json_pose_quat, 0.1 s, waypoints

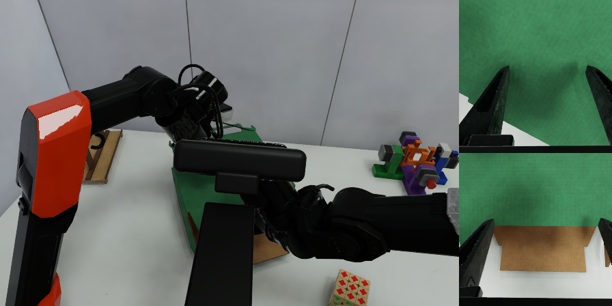R 227 -34 158, 73 37 -58, 44 -90 -2, 93. L 335 74 157, 38 -22 -90, -54 -84 -2, 69. Camera -154 -37 593, 77 10 -63, 13 -99 0
{"right": {"position": [0.227, -0.034, 0.158], "rotation": [0.111, -0.866, -0.198, -0.446], "gripper": 0.093}, "left": {"position": [0.335, 0.074, 0.157], "rotation": [0.054, 0.934, -0.276, 0.221], "gripper": 0.069}}

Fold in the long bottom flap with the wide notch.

{"right": {"position": [0.231, -0.034, 0.162], "rotation": [0.112, -0.864, -0.189, -0.453], "gripper": 0.094}, "left": {"position": [0.338, 0.075, 0.156], "rotation": [0.056, 0.931, -0.289, 0.214], "gripper": 0.070}}
